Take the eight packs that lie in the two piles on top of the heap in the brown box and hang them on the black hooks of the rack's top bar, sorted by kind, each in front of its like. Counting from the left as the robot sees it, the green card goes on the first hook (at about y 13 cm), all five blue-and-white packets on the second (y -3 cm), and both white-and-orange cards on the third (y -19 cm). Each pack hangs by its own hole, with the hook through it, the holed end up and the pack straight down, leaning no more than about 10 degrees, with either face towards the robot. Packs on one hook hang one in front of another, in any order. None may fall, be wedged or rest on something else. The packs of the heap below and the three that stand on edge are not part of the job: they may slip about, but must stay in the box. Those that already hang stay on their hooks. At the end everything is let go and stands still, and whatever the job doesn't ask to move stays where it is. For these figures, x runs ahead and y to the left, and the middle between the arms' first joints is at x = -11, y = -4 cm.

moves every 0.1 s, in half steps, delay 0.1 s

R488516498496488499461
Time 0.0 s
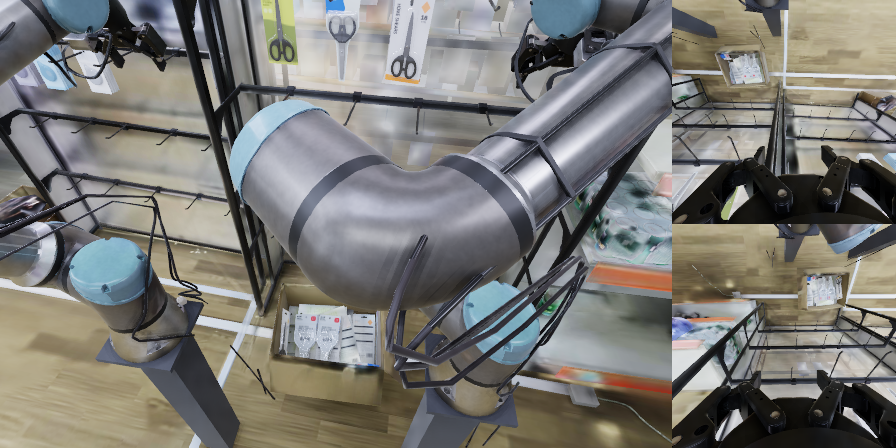C544 R596575421510588547402500520087 L399577453506588547401499515087

R475530496493478495461
R448564490485454492461
R425590483478434487490
R406614478471418484474
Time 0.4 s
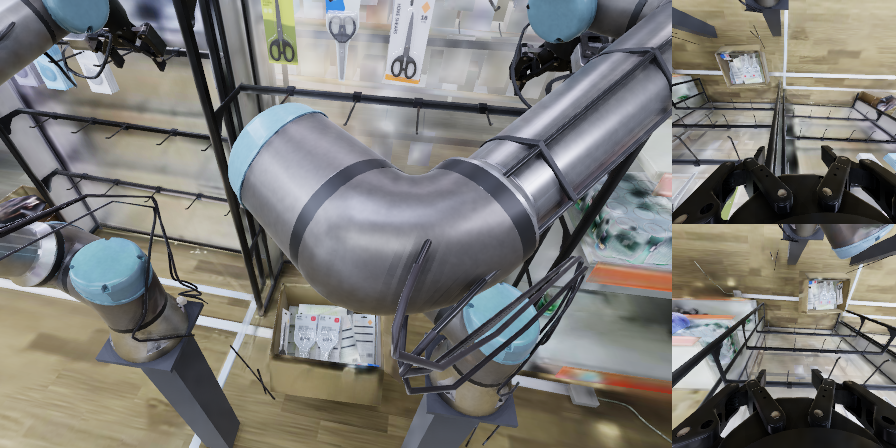C544 R592580420507590544400503508059 L399577453506588547401499515087

R393630476469406482489
R387638473467400481500
R382644471465396481500
R381648474465394481500
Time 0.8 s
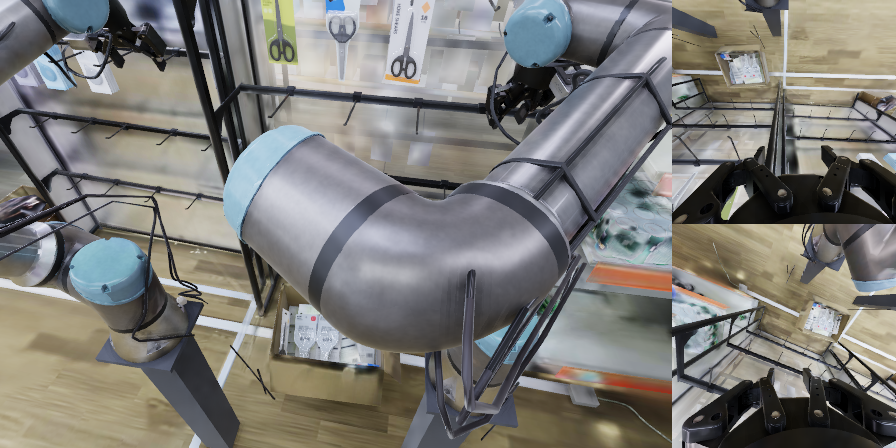C544 R579595417498594533406509468048 L399577453506588547401499515087

R381652474465392481500
R379658476469392481500
R377662478471392480500
R374670481473390480500
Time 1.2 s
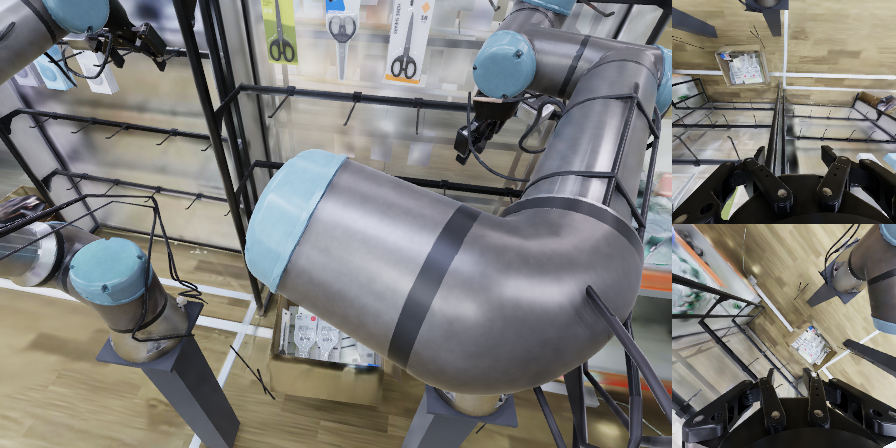C544 R565613415495598517430509429048 L399577453506588547401499515087

R372676483475390480500
R368684486479390481500
R367690490483392480500
R368694494487394484500
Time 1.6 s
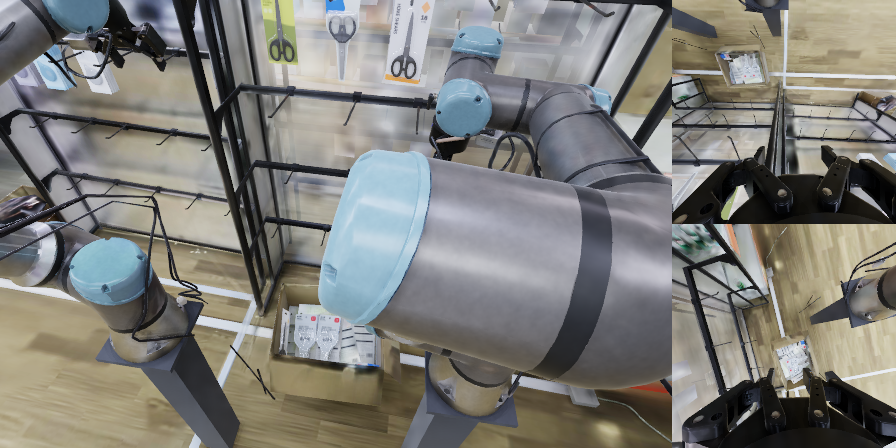C544 R549634413498600506469505405048 L399577453506588547401499515087

R368698496492396485500
R370700500494400487500
R371700502496402488500
R373702503498404490500
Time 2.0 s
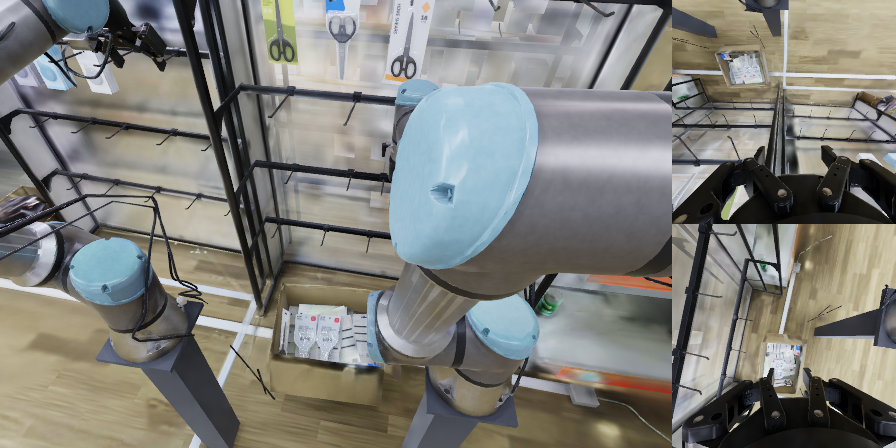C544 R534658414503600502512502401048 L399577453506588547401499515087

R375702505501406492500
R380704506501408492500
R384706506501410492500
R389710505502412490500
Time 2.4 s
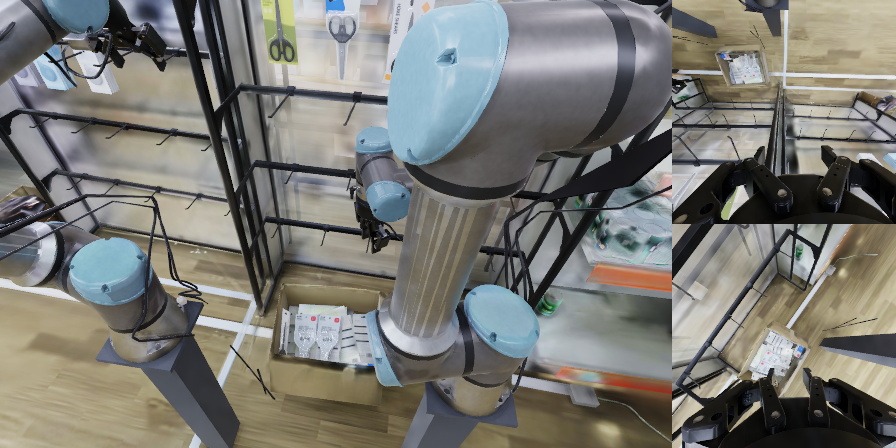C544 R519682416505600504549501413048 L399577453506588547401499515087

R394714506502414490500
R402718507502418490500
R410720508502420488500
R420724506504424485500
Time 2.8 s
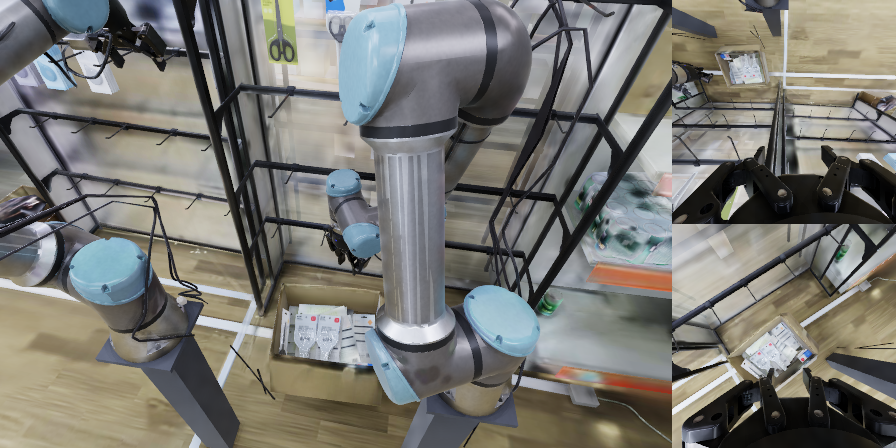C544 R506708417507599507576499435048 L399577453506588547401499515087

R428728505504426485500
R436732506506430485500
R442734505505434483500
R448734504506440485500
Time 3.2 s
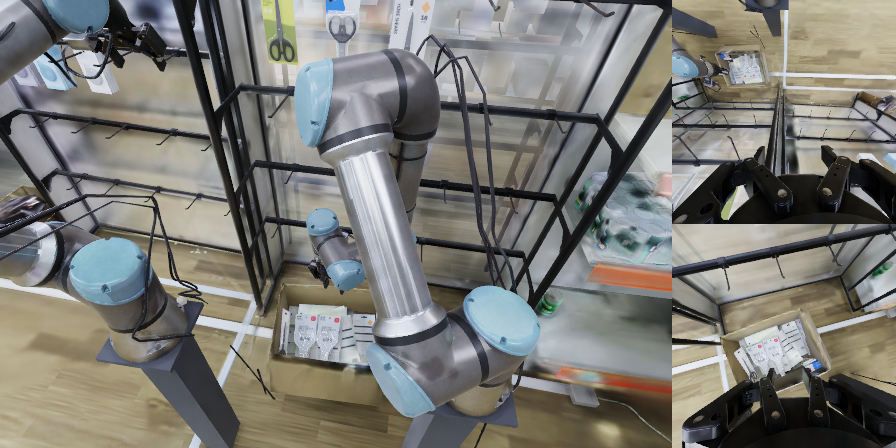C544 R498735419510599512592495461048 L399577453506588547401499515087

R454736503504446485500
R460736502504456487500
R464736502503466491500
R472726500503476493500
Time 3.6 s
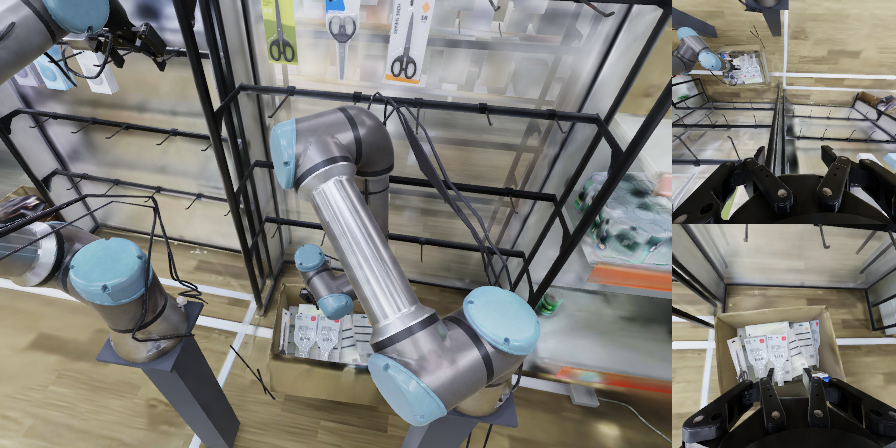C544 R492763420513598516598490482048 L399577453506588547401499515087

R478714499501484496500
R484676498502492498500
R490640498
R493594497
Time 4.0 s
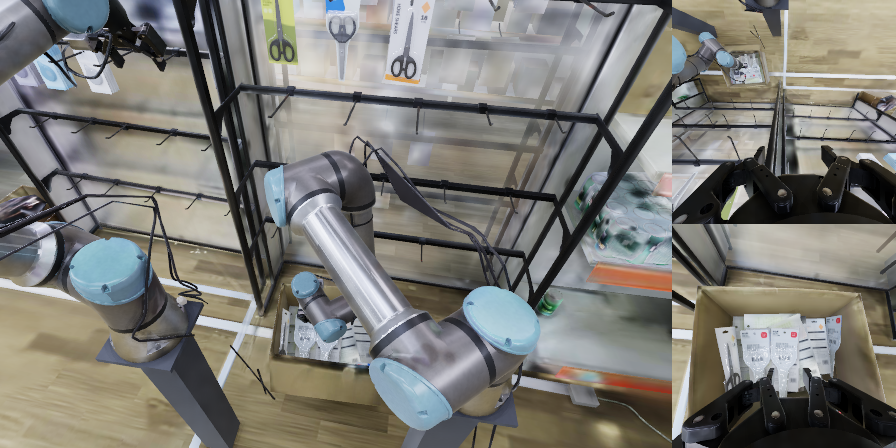C544 R489786420514597518599489488048 L399577453506588547401499515087

R497556496
R499532496
R500516498
R500508498
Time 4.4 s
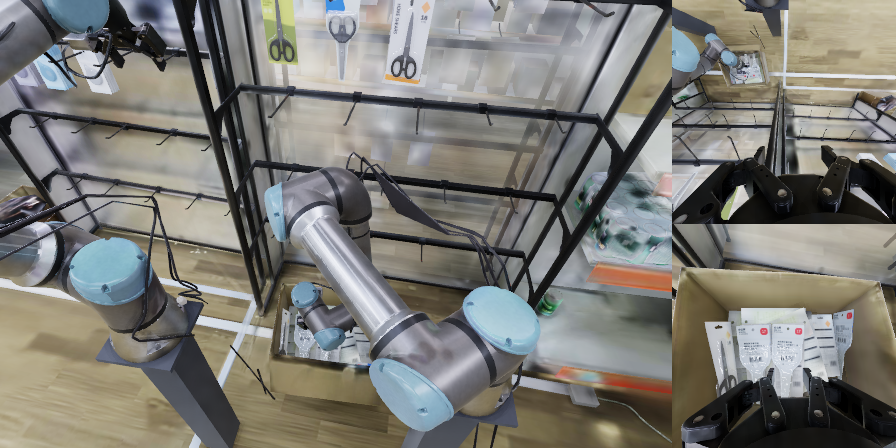C544 R489793420514597518599489488048 L399577453506588547401499515087

R502504498
hold
hold
hold
